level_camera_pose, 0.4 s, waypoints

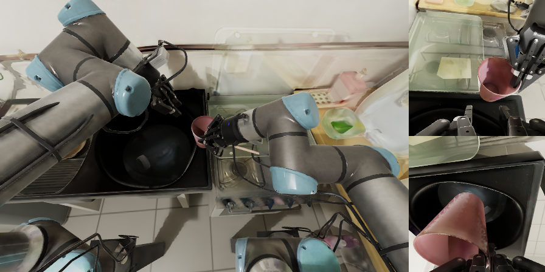R 11 485 271, -63 75 19, -11 16 -98, 7. L -74 428 353, 55 83 -9, 5 -14 -99, 40. Camera 745, 3 86 51, 100 -3 0
R503621318437575519489516402007 L481607338555583491505486401040

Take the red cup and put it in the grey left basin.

R490622317435575509505516401000 L483607338555583491504486401040
